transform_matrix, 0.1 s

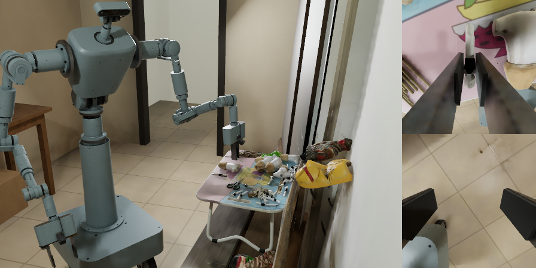R 444 -396 -203, 35 1 -94, -1 -100 -2, 88. L 540 507 43, 9 2 -100, 19 -98 0, 14. Base. Camera 1857 -844 855, -72 61 -34, 65 76 0
right matrix: 0.938 -0.015 0.347 0.444 -0.021 -1.000 0.015 -0.396 0.347 -0.021 -0.938 -0.203; gripper: 0.088
left matrix: 0.978 0.190 0.090 0.540 0.189 -0.982 0.018 0.507 0.091 -0.001 -0.996 0.043; gripper: 0.014
base: 0.000 0.000 0.000

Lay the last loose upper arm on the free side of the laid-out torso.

right matrix: 0.938 -0.014 0.346 0.444 -0.021 -1.000 0.015 -0.396 0.345 -0.021 -0.938 -0.203
left matrix: 0.977 0.194 0.088 0.533 0.193 -0.981 0.019 0.509 0.091 -0.002 -0.996 0.041; gripper: 0.000
base: 0.000 0.000 0.007
